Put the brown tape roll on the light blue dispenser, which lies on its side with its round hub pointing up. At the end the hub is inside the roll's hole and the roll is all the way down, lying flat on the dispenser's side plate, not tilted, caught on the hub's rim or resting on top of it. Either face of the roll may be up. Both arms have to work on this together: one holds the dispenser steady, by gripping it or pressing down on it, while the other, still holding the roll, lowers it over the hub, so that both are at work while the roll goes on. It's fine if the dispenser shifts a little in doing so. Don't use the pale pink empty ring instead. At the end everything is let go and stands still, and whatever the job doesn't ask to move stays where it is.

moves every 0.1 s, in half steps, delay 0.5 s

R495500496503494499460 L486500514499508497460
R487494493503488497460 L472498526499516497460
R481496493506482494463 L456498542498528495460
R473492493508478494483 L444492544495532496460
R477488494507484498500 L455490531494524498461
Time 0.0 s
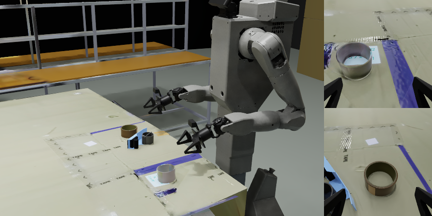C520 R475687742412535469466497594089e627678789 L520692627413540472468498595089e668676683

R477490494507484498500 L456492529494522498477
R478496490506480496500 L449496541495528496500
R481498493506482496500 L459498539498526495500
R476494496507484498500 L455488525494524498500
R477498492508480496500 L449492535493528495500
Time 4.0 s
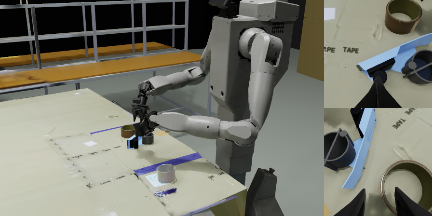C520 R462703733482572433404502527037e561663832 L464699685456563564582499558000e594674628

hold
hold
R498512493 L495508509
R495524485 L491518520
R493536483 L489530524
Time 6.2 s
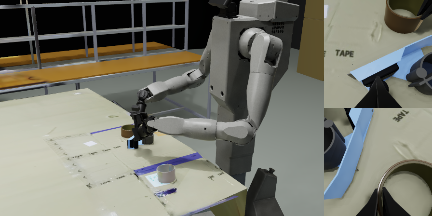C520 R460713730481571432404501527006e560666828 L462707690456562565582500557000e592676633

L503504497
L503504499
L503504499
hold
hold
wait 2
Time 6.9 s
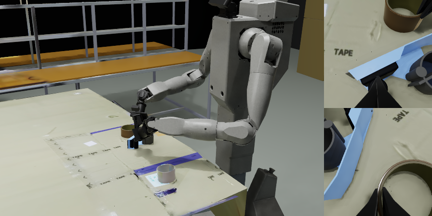C520 R460713730482571432404501527006e560666827 L462708690455562565582500557000e593676633

R503486499500496500495 L503504499
R504472499500494500495 L503506499
R510448497499490502495 L503506499
R511426493501488504495 L503508497
R519420483501486504495 L503508497
R526426475501486504495 L503510497
R524446479499490502495 L503510497
R533458473499488502495 L503510497
R542462466499486502495 L503510497
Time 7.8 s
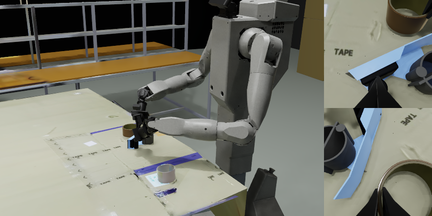C520 R463709728487572432402503522006e559665829 L462708690455562565582500557000e593676633

R536466470499488502495 L503510497
R535466468499490504495 L503510497
R540472463501488503495 L503510497
R535478468501490503495 L503508497
R536482464499490502495 L503508497
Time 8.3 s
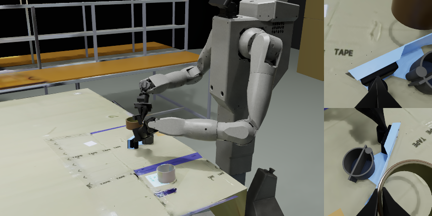C520 R471696722494571430401502511006e556662831 L462708689455561565582500557000e593676633

R530488470499492504495 L503508497
R530492468499490504495 L503510497
R526492473499492502495 L503508497
R515496482499494502495 L503508499
R508500488 L503508499
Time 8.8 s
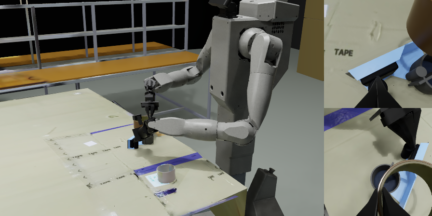C520 R482691713501572430400503501006e554662831 L462708689455561565582500557000e593676633

R508506490499496502495 L503508497
R508508490 L503508497
R505504493 L503508499
R497504497 L503508499
R494508500 L503508499
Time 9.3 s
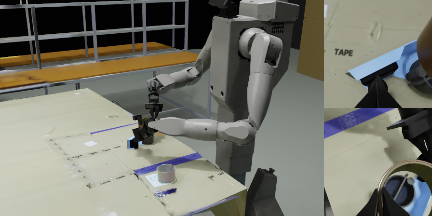C520 R489692707505572431400502495006e554663829 L462708689455561565582500557000e593676633

R493512502 L503510497
R496508501 L503510497
L503508497
R497496501 L503508499
R497496501 L503508497
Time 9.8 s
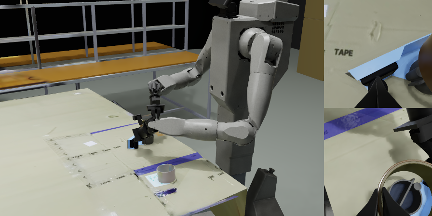C520 R491694705507572430400502493006e554664828 L462708689455561565582500557000e593676633

R496496501 L503508497
L503508499
L503508497
L503508499
L503510499
R499506502 L503510497
R501510504 L503508497
R502514505 L503508499
R501516504 L503508499
R499516502 L503508497
R500516500 L503510497
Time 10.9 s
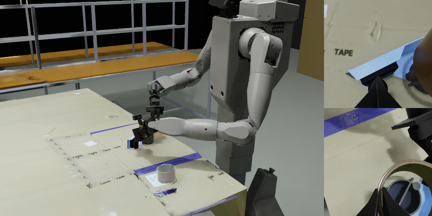C520 R490695705506571430400501493006e554664828 L462708689455561565582500557000e593676633

R502518501 L503508499
R504518499 L503508497
R505518498 L503510497
R503518497 L503508499
R503518499 L503508497
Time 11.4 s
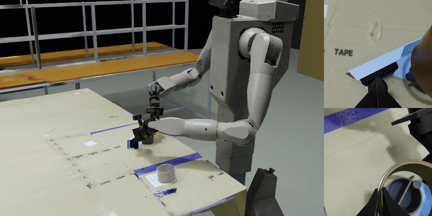C520 R490698706505571430400501493006e555664828 L462708689455561565582500557000e593676633

R503518499 L503510497
R503518497 L503510499
R503514497 L503508499
R503514497 L503508497
R503514499 L503508499
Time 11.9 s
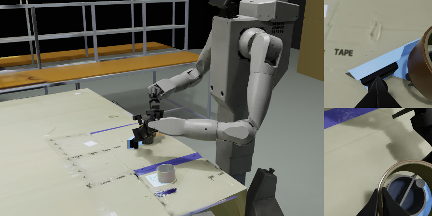C520 R490701706505571430400501493006e556665827 L462708689455561565582500557000e593676633

R503518499 L503508499
R504518499 L503508499
R503518499 L503508497
R503518499 L503508499
R503518497 L503508497
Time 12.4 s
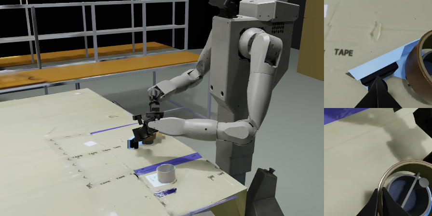C520 R490704706505571430400501493006e557666827 L462708689455561565582500557000e593676633

R503518497 L503508497
R505518498 L503510499
R503514499 L503508497
R503508499 L503508499
R503504499 L503510499
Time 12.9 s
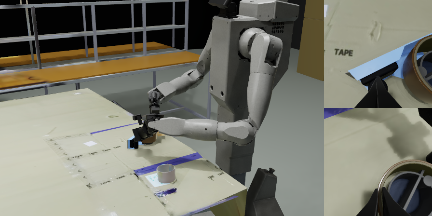C520 R490708706505572430400501493006e557666826 L462708689455561565582500557000e593676633

R503504499 L503508497
R503504499 L503508499
R503504499 L503508499
R503502499 L503508499
L503510497
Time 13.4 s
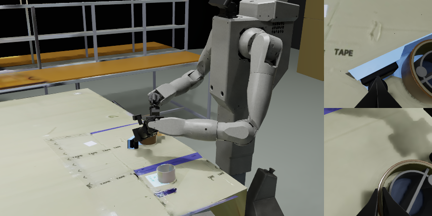C520 R490711706505571430400501493006e558667826 L462708689455561565582500557000e593676633

L503510497
L503508499
L503508499
R502502501500498500514 L503508499
R502502501500498500506 L503508497
L503508497
R494494500 L503510497
R496494501 L503510499
R497496501 L503508497
L503508497
R497486501 L503496497
R499474502 L503484497
R499452508 L508460490
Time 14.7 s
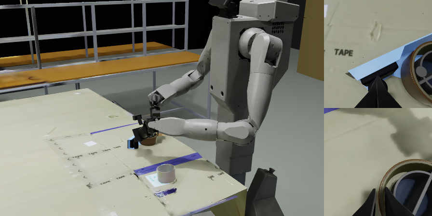C520 R491712706506572430400501492012e558667826 L462708689455561565582500557000e593676633

R498438518 L508434488
R496436535499500502540 L512422477501502504540
R497444545499500502540 L514422467502502505540
R501470539503500499540 L512446472501502504540
R506492525503500497540 L504466482501500504540
R505496515501498498534 L503478497501502503540
R506494513500498500518 L504478499503502503533
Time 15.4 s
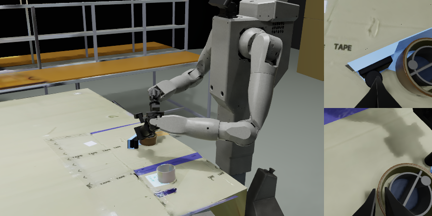C520 R490702707506571430400501492018e557665828 L465704687457564564582498557004e595676630

R501494515500500500505 L503472499503502503516
R502494513 L503476497503502503506
R504498508 L498480499
R506500502 L497482503
L495482507
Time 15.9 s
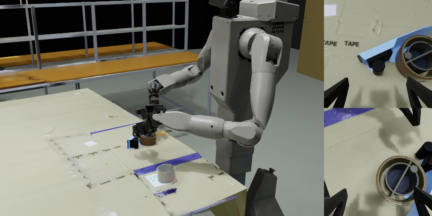C520 R489696714506571430400501492087e557661834 L468697681456564563582499557079e598674625

L495482507
L495480507
L495482507
L494484504
L495490502
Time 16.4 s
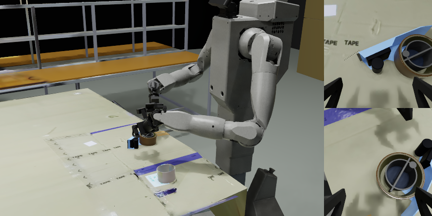C520 R489695716506572430400501493090e557659836 L469696679457564564582499557089e599674624

L497494503
L499496502
hold
hold
hold
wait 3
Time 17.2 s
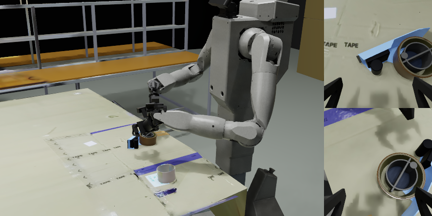C520 R489695716506571430400501492090e557659836 L469694680456563565582499557089e599674624

hold
hold
hold
hold
hold
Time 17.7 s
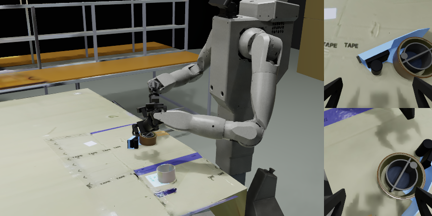C520 R489695716506571430400501492090e557659836 L469694680456563565582499557089e599674624

hold
hold
hold
hold
hold
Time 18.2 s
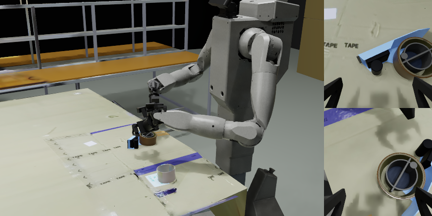C520 R489695716506571430400501492090e557659836 L469694680456563565582499557089e599674624

done
